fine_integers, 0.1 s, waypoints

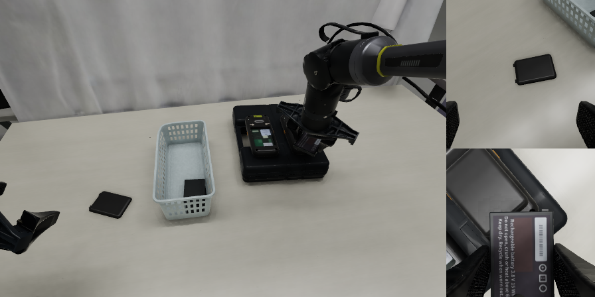R 408 -270 128, 27 -17 -95, -65 -75 -5, 50. L 252 254 172, 69 -20 -69, -46 -87 -20, 99. Camera -13 -37 516, 72 -6 -69, -9 -100 0
40767,-27028,12815,28417,-10732,4905,4970,25224,25411,17166,27721,-8154,12294,9856

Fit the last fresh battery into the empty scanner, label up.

42112,-24978,13680,29400,-8622,4856,4316,25221,25351,17173,27718,-8295,12308,9980
